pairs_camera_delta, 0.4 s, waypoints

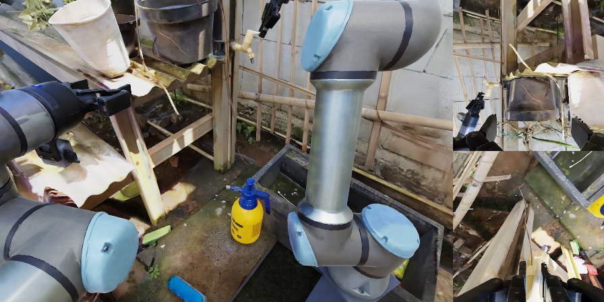R 133 -439 866, -36 67 64, 7 71 -70, 17. L -235 -127 462, 18 -48 86, -98 -16 12, 88. Camera 961, 0 -76 -65

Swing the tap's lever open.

R: position x=-1 y=-5 z=+6 rotation rx=+2.6 ry=-7.2 rz=-7.3 grip=+1 | L: position x=+0 y=+0 z=+0 rotation rx=+0.0 ry=+0.0 rz=-0.1
